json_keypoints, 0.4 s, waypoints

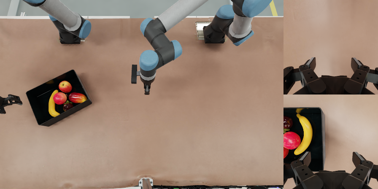R 593 -692 214, -2 4 -100, 50 -87 -4, 85. L 465 19 197, 1 1 -100, -100 4 0, 74. Camera 808 -20 1087, -31 1 -95, 1 100 1
{"right": {"points": [596.0, -696.6, 333.4, 567.3, -646.8, 215.8, 619.3, -737.8, 211.3]}, "left": {"points": [464.1, 17.2, 316.5, 417.7, 20.6, 196.3, 511.7, 17.2, 196.8]}}

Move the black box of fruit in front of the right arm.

{"done": true}
